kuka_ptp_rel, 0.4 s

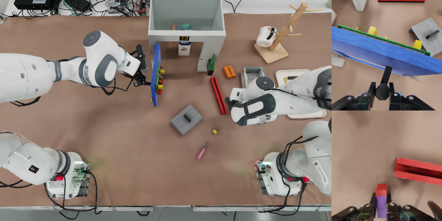R joints -88 -9 127 -166 32 171 -107, 286 -358 18, 1 -1 -100, 90 43 1, 17. L joints -29 -5 -14 -141 -30 153 58, 380 139 210, 8 -38 -92, -97 -23 1, 23. Camera -89 21 1043, 35 1 -94, 0 -100 -1

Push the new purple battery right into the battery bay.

R: PTP_REL {A1 18.39, A2 2.61, A3 -21.48, A4 -1.18, A5 -12.04, A6 -0.94, A7 8.62}
R: GRIP(0.2)
L: GRIP(0.0)
